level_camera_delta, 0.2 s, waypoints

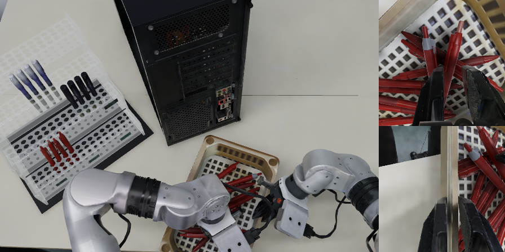R 88 792 189, -58 76 -30, -81 -49 33, 9. L -1 777 158, 5 99 -13, -86 -2 -51, 18. Camera 868, -6 89 45, 100 7 0

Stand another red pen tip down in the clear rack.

R500500500500500500491 L496498513520520518499
